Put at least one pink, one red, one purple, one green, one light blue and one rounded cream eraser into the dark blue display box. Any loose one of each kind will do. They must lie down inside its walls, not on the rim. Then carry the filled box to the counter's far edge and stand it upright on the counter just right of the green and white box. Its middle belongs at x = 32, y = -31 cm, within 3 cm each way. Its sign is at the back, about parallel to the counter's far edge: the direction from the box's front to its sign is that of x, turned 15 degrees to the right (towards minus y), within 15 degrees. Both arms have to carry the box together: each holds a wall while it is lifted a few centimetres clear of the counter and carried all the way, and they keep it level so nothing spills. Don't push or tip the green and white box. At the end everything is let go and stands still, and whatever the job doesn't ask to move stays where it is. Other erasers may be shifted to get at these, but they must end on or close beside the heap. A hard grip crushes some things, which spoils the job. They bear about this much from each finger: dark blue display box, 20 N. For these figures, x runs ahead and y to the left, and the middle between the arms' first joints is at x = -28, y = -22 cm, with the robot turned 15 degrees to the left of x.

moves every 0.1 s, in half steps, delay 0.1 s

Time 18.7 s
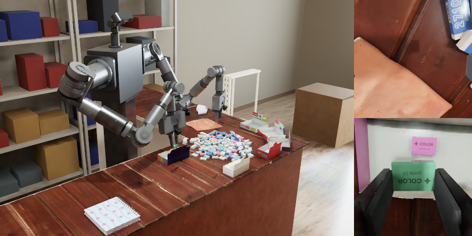C520 R494698690510599491427501432027e456667641 L562696785499600498466498406080e512675811

R447518476498510501500e467530484
R478510491e485512493
R495504498
R500500500
hold
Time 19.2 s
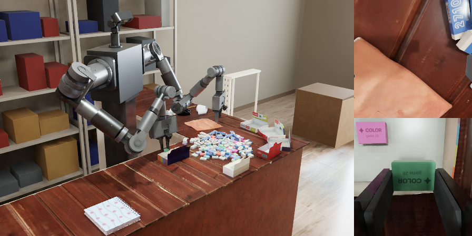C520 R484701685509599489423500436027e450673637 L562696785499600498466498406080e512675811

hold
R504508501
R508516499
R504522499
R499524498e501500478
R495524498e502500476
R495522493
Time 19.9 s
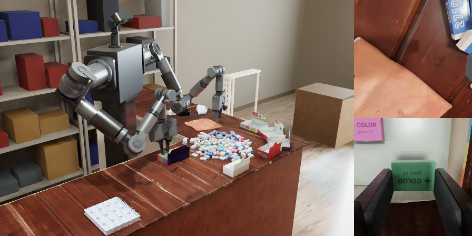C520 R484706685508599490423500436027e449674635 L562696785499600498466498406080e512675811

R495522498
R497524499
R497520499
R499516498e503498484
R500508500500500500514e506496487
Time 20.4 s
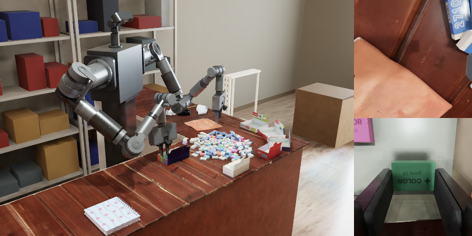C520 R484710685509599489423500436027e447676633 L562696785499600498466498406080e512675811

R503502497499498498508
hold
hold
hold
hold
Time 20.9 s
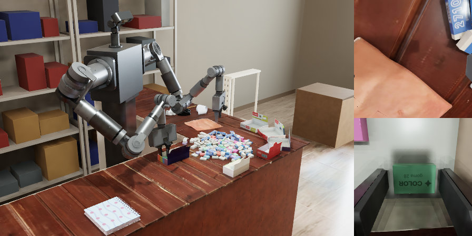C520 R484712685509599489423500436036e448675631 L562696785499600498466498406080e512675811

hold
R502488499
R504474501
R515454501500496500494
R524438502500490500494
R539434503502478499500e556448495
R549434502503468501500e561440487
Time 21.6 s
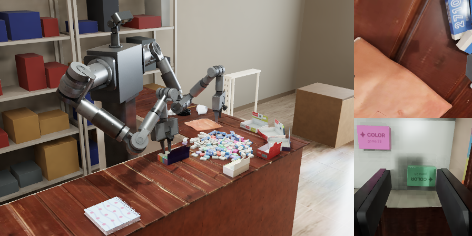C520 R487702685509599490428500431032e454670632 L562696785499600498466498406080e512675811

R554432496500466500500
R552432498500466500500
R552434498500466500500
R552432498502466499500
R546438498502470499500
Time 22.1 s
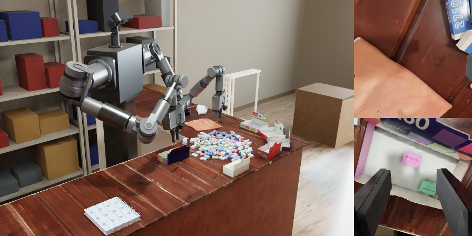C520 R499686685509599494455499411032e467655630 L562696785499600498466498406080e512675811

R542446498500474500500
R525468500500488500500e512480511
R510488499e500502511
R497502503
hold
